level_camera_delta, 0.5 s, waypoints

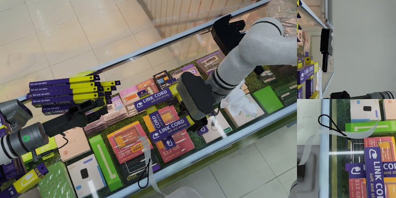R 107 664 234, -27 95 -13, -43 0 90, 47. L -117 563 232, 90 0 43, 0 -100 0, 49. Camera 743, 0 91 41, 100 0 0

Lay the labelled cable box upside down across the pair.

R504474501501500501501 L500500500500500500501
